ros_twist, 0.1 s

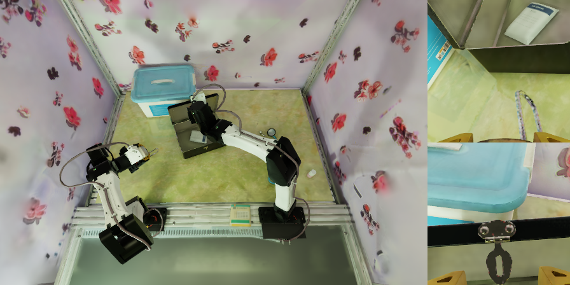R 425 70 248, 89 29 -36, 31 -95 1, 35. L 232 285 185, 69 -56 -46, -72 -54 -43, 29. Camera -165 -3 950, 50 -1 -87, -1 -100 0

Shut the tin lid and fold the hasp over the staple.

right_twist: {linear: {x: 0.015, y: 0.002, z: -0.002}, angular: {x: 0.00, y: 0.00, z: 0.00}}
right_gripper: {position: 0.035}
left_twist: {linear: {x: 0.000, y: 0.000, z: 0.000}, angular: {x: 0.00, y: 0.00, z: 0.00}}
left_gripper: {position: 0.019}
